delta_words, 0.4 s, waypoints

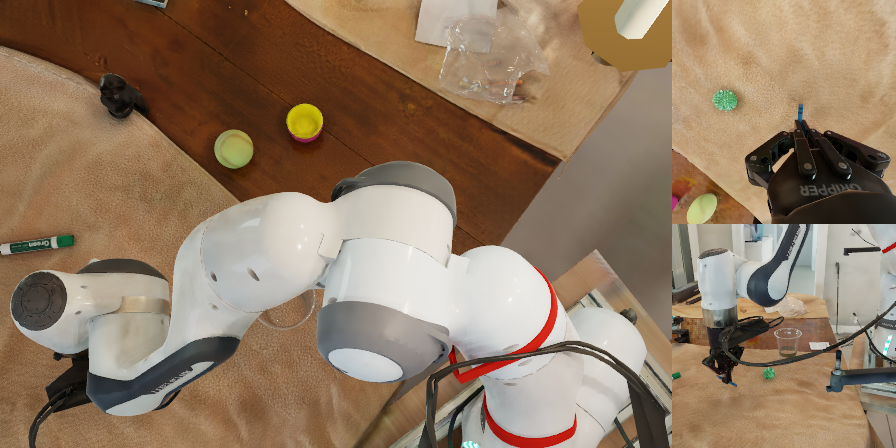R -341 1338 199, 1 100 0, -96 1 -28, 7. Camera 1393, 0 96 28, 100 0 0

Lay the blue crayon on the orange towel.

R left 7 down 38 near 2 ccw 1 close 7
